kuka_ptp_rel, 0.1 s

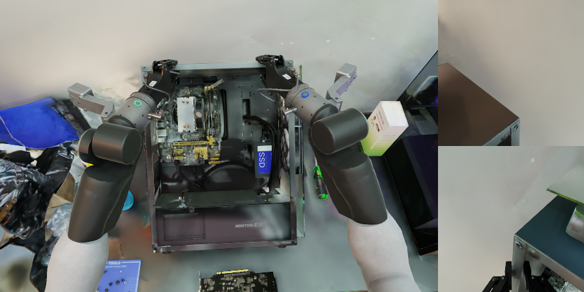R joints 38 19 -18 -102 123 -8 -56, 628 -95 390, 89 39 -25, -27 -1 -96, 14. L joints -40 19 20 -102 -124 -11 55, 628 102 391, 90 -37 -24, 25 -1 97, 12. Camera 138 32 878, 50 -3 -86, -6 -100 0

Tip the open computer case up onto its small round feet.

R: PTP_REL {A1 -0.60, A2 0.20, A3 0.09, A4 -1.06, A5 -0.48, A6 -0.16, A7 0.69}
R: GRIP(0.0)
L: PTP_REL {A1 0.44, A2 0.16, A3 -0.05, A4 -0.94, A5 0.25, A6 0.02, A7 -0.69}
L: GRIP(0.0)
